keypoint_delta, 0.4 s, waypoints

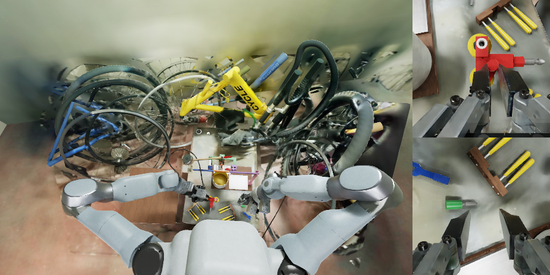R 182 1119 160, -37 93 -7, -91 -35 23, 32. L 6 1106 176, 66 72 -18, -27 0 -96, 11. Camera 1187, -1 89 46, 100 1 0

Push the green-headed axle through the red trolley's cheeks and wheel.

R510501491500501527507503490 L500500500503500510497499489
